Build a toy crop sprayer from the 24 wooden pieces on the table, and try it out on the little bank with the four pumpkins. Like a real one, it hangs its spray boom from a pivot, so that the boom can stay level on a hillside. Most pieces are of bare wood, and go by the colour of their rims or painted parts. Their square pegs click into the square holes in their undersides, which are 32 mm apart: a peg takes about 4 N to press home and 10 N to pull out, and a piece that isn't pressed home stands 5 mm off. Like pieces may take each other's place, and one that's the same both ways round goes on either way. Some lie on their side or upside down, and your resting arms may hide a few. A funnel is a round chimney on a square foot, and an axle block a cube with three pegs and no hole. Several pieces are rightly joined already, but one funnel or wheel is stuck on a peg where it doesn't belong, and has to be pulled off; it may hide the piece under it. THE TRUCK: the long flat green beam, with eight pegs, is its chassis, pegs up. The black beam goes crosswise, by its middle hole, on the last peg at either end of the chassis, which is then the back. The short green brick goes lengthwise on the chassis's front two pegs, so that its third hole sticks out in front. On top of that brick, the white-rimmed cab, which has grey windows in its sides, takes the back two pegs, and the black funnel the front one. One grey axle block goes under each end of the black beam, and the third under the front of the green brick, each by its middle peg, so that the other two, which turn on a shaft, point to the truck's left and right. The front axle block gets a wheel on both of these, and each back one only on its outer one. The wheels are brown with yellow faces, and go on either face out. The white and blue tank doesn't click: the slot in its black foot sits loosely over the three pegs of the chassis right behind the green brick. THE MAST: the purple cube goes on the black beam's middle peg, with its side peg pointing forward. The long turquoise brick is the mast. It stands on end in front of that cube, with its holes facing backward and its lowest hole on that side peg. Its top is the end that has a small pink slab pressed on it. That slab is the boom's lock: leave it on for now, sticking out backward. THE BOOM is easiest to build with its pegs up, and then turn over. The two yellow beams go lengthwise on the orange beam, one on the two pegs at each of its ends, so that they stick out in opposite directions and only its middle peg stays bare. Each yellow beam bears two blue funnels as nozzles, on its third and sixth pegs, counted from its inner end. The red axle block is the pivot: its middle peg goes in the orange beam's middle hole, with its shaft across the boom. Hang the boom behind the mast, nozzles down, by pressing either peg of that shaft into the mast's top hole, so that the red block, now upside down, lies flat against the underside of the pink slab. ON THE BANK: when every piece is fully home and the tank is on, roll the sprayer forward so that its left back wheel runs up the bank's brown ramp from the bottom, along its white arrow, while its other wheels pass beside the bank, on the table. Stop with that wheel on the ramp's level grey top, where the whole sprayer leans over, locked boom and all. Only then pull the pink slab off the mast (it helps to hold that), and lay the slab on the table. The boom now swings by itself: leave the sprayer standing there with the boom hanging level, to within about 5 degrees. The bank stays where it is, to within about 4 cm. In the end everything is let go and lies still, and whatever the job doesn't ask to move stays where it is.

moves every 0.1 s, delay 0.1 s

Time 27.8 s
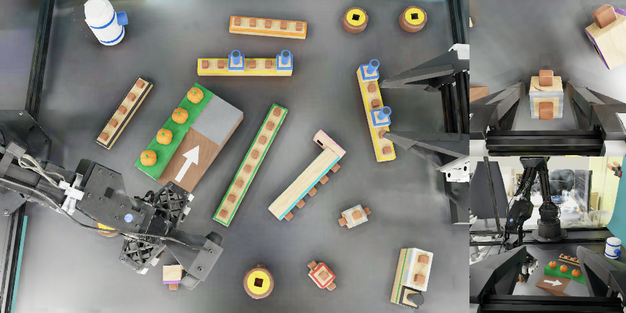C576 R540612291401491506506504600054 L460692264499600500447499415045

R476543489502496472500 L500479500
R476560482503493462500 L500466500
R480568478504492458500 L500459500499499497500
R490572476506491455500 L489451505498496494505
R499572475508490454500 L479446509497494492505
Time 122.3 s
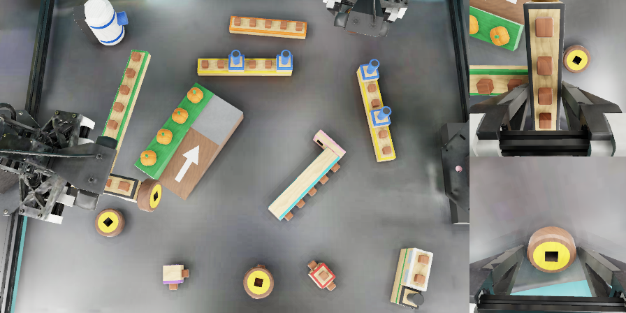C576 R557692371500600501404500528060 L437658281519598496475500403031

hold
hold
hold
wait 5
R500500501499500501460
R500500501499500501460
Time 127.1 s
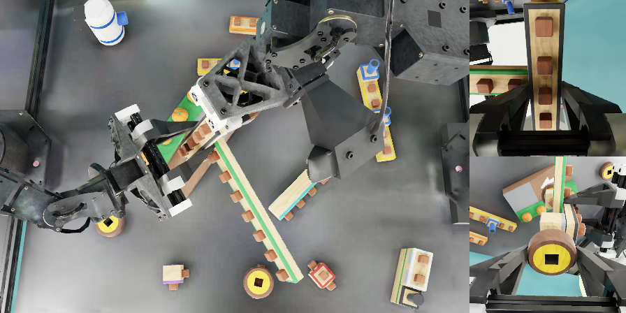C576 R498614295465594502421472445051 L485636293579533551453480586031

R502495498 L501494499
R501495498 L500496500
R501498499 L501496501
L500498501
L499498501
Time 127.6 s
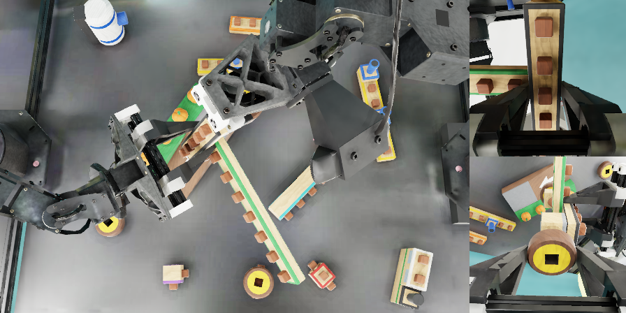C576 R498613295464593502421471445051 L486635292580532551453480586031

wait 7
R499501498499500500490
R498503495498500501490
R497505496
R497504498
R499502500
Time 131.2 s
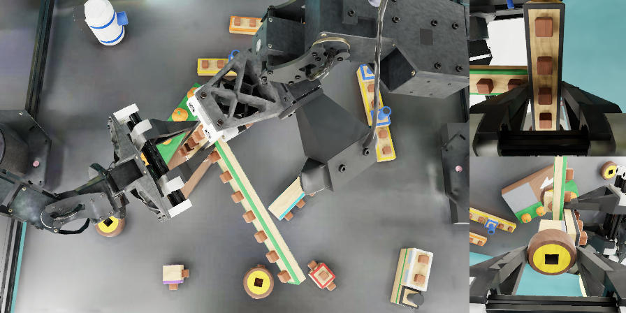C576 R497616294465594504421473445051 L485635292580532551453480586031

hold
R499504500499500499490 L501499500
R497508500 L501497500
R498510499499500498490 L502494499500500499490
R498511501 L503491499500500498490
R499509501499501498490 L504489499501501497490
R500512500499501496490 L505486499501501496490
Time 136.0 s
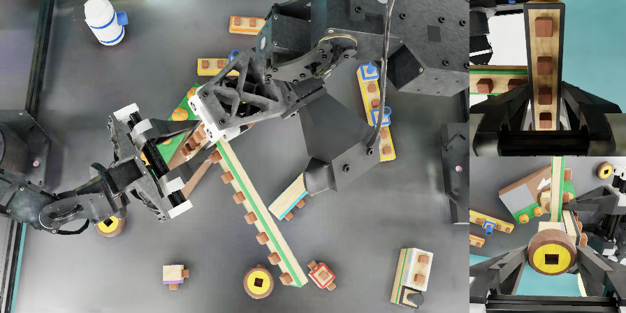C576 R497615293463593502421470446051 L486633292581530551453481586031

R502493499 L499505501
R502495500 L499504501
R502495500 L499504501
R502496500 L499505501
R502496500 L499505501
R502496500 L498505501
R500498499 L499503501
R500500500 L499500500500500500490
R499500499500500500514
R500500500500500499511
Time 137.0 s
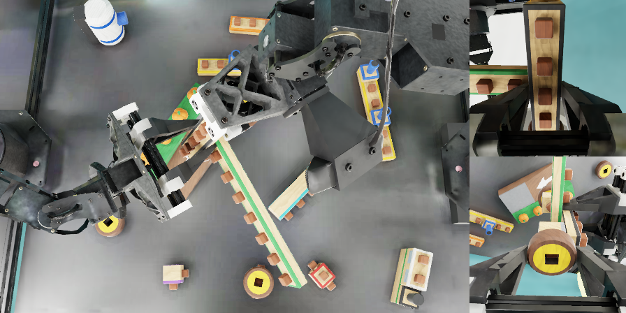C576 R497615293463593502421470446051 L486632292581530551453481586030

R500500499500500500509 L499503500
R498500500
R497501501
R498502500
R497502500
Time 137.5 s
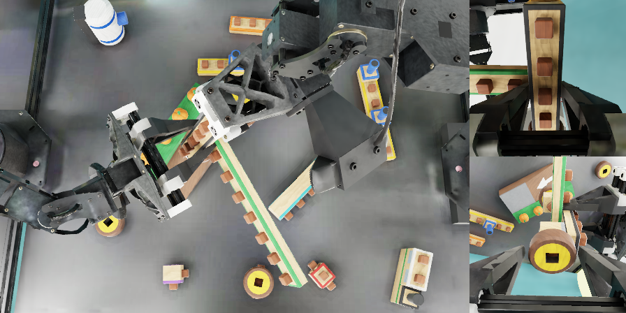C576 R498614293463593502421469446060 L486632292581530551453481586030

R499501500
R499498500
R507493499498505499500
R514488499495511498500
R528489499489526498490
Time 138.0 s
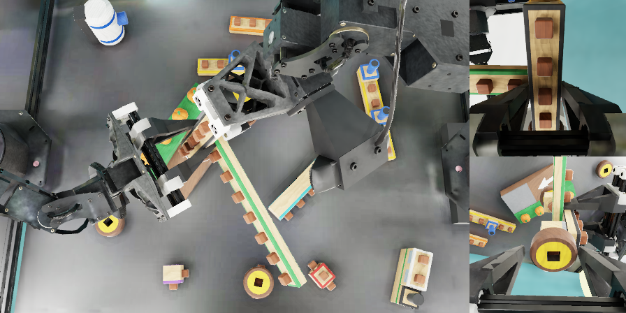C576 R499613293464593502419470450060 L486632292581530551453481586030

R539490498485538499490
R548498497483546498494 L500501501497498500490
R550506498481549496500 L500502502495497500490
R551512497481551495500 L501504504486491498490
R551515497482551495500 L501507506477485497490
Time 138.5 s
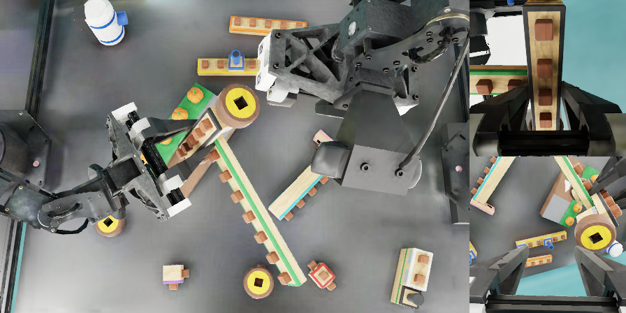C576 R517611292467594502407467518052 L485633293579532552451485586030

R551518497483551495500 L501512505470479496490
R552520496483551495500 L501519504467476497490
R552523496484551495500 L500524500467475498490
R551526496485552494500 L498528497466474499490
R547527497487548494500 L497531492467473500490
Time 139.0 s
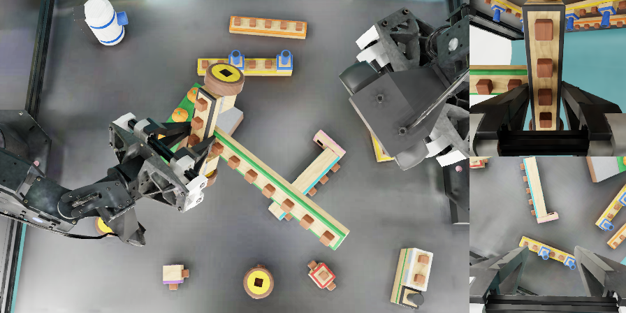C576 R541617291473596501455486588052 L484641295562554556425521563030

R542527497488544494500 L497532489467472501490
R528521498492530495500 L496532485468471501490
R517516499495517496500 L496531481468470501490
R507511499498507497500 L496530477468470502490
R502509500499503497500 L497529473469470502490
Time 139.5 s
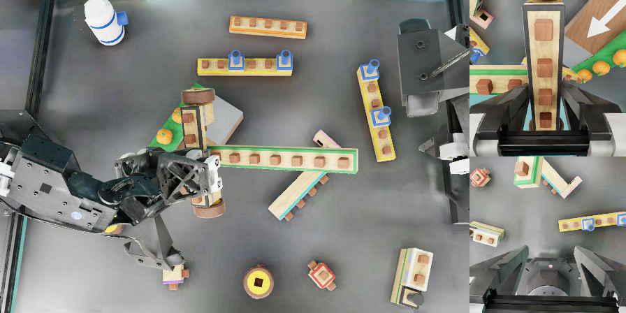C576 R555623289477597501504500600052 L480656290537581546408537509030

R500507501500502497500 L498527470470469503490
R499506500 L500524467470468504490
R499506500 L501523466471467505490
R499506500 L501522464472467506490
R499506500 L502522463473468508490
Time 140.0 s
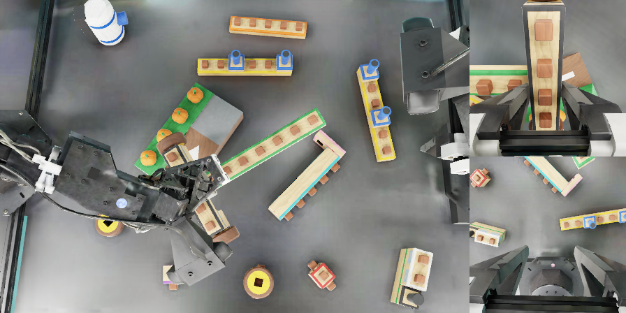C576 R555624289477597501506501600051 L476668278512597520416521450031

R500504500 L502522463474469509490
R500502500 L504522471480475507490
L505522478485482505490
L507515486491490502490
L507509492495495500490
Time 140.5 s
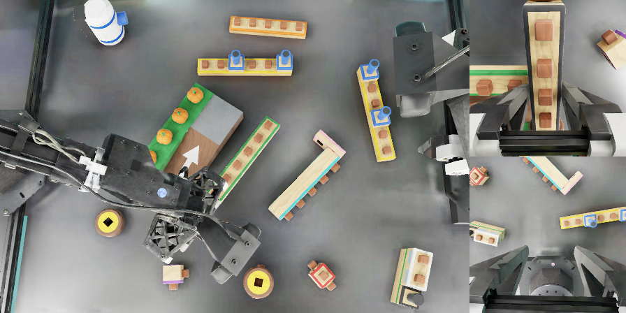C576 R555625289479598501506501600051 L474679266496600495440493420031

L507502495497497498490
L508499496498498498490
L507499497498499498490
L507497497498499498490
L506497497
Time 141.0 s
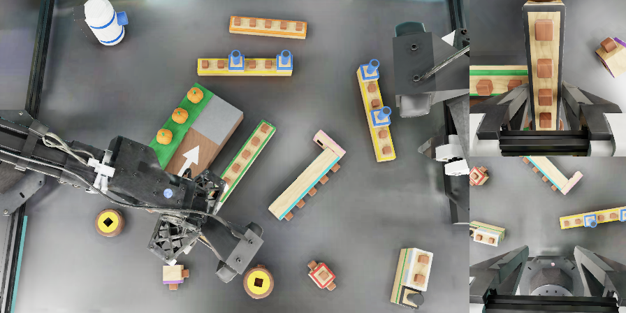C576 R555625289479598501506500600051 L474681265495600493443492419030

L506497496498499498490
L506498498
L504499499
L502499500
hold
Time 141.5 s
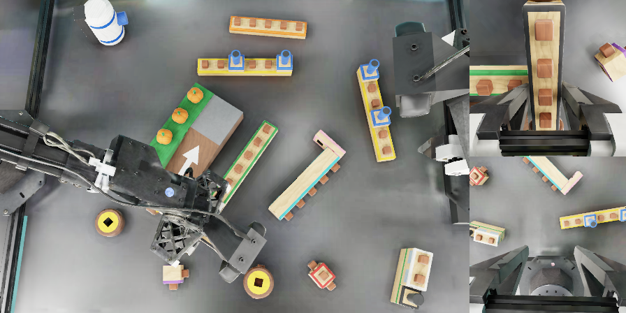C576 R555625289479598501506500600051 L476680264497600491443491418030

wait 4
L500501500500500501490
L500502500501501502490
L500505501502501503490
L501506500502501503490
L500506499502501503490
L499504499
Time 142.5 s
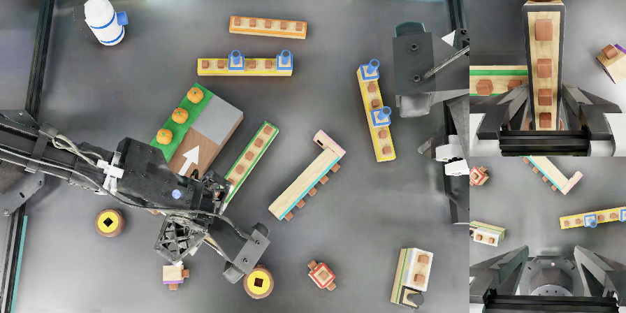C576 R555625289479598501506500600051 L476682265494600493443490418030

L499502499
L498502499
hold
hold
hold
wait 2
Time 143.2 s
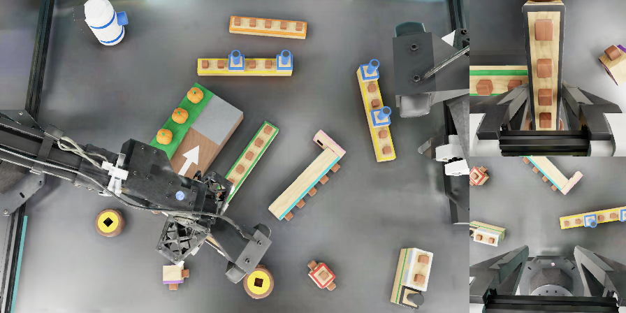C576 R555625289479598501506500600051 L476683265493600493443491418030

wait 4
L500500500500501500514
L499500499500501500506
hold
hold
hold
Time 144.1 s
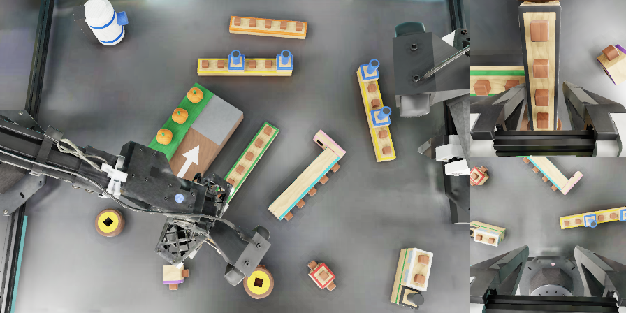C576 R555625289479598501506500600051 L476683264493600494443491418037

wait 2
R498502497499502500500 L500498501
R497505495498505500500 L501495502
R493517483495516498500 L501485503
R491528472492526496500 L502475503
R492539461490534495500 L494461506500496497514
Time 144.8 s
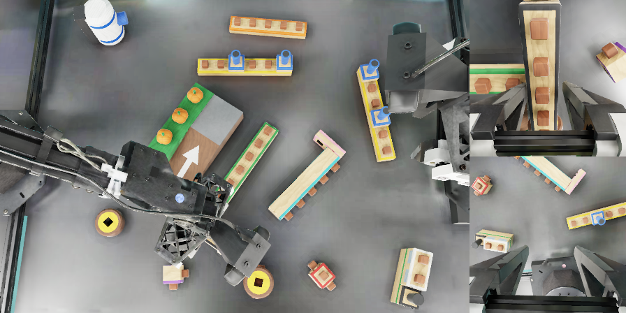C576 R553628286480598500522505597051 L476681264491599494442490419036

R495544457490538494500 L485454510500494494514
R501546455491540493500 L466451517500489491508
R506546455492541493500 L449455523500486491500
R512546456494540493500 L438464527500484489500
R516547457495540492500 L432473528500483489500
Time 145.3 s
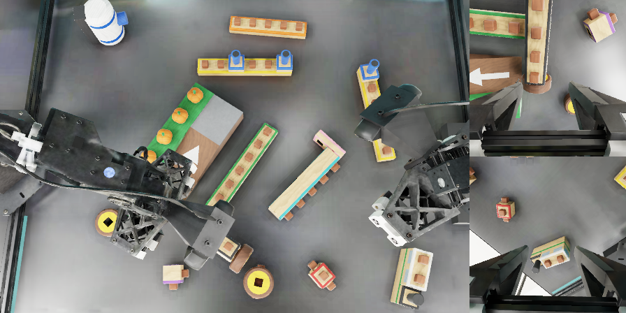C576 R552647267488599495578512561051 L463663269502600494453495412050

R523547461497541492500 L434487526499484489500
R527546464498541492500 L438496525499486490500
R531545469500540493500 L457503518500490494500
R534545472501540494500 L474506512500494497500
R531542480502531495500 L488507506500497500500
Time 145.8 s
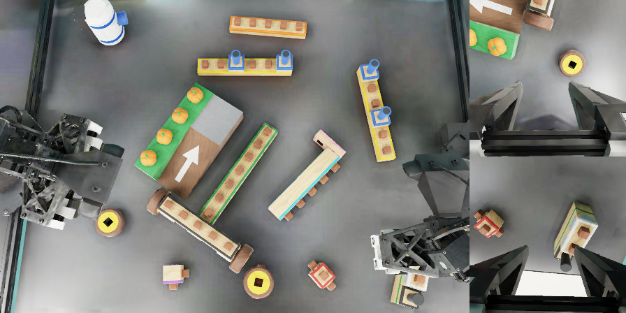C576 R562666249497600496600503495051 L439656279519598494471500404050

R525539488502523496500 L495506504
R515528497502512498500 L498505503
R509518500501505499500 L499505502
R506509503 L499505502
R505505503 L499505502
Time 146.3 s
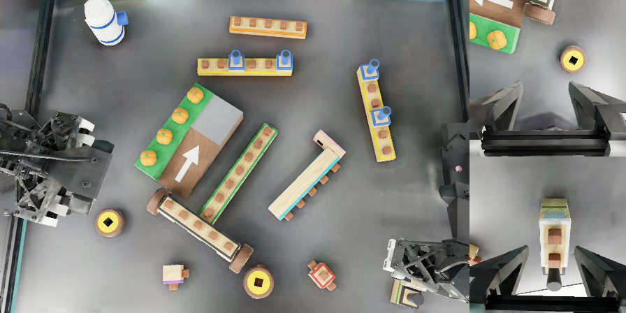C576 R569678244499600497595500468051 L437657280520598494472500404050

R504503503 L499504501
R504503504 L499504502
R504503504 L499503501
R504502503
R503502503
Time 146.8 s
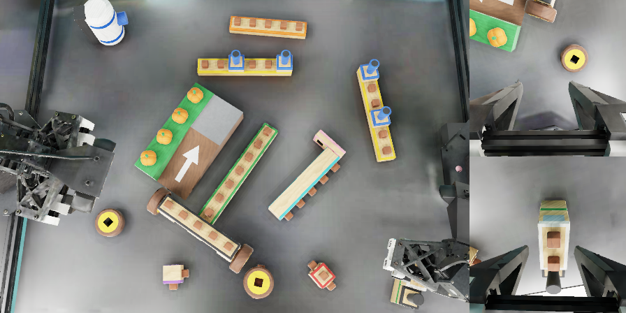C576 R569679245499600498595500468051 L437658280519598494473500404050

R502501501
hold
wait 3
R499502500
R500505499
R500514500501500500500
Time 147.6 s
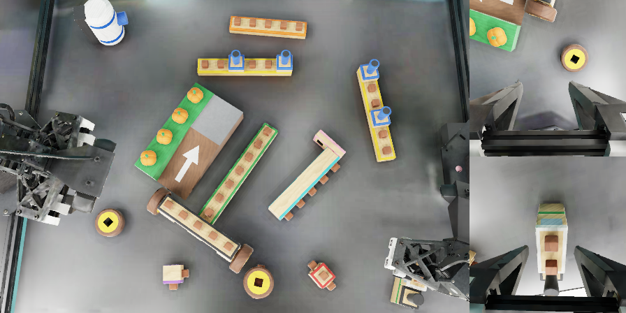C576 R570680245500600498595500468051 L437658280519598495473500404050

R499522500
R500524500
R500523500
R500516500
R500510500
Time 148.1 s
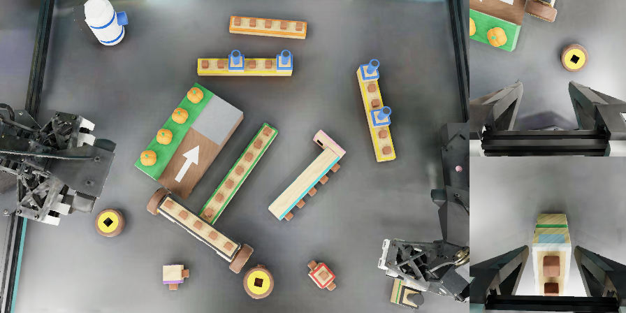C576 R570688245500600499595500468051 L437658280519598495473500404050

R500505500
R500503500
R501501501
hold
R500500500500499499490
R501501500500499499490
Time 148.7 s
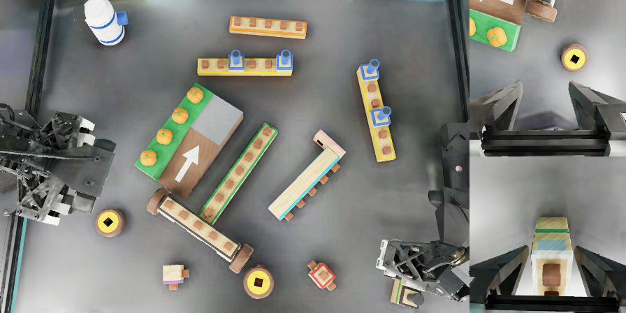C576 R570690245500600499595500468049 L437658280519598495473500404050

R500500500500500500494
hold
hold
hold
R500500500500500500460
R500500500500500500460
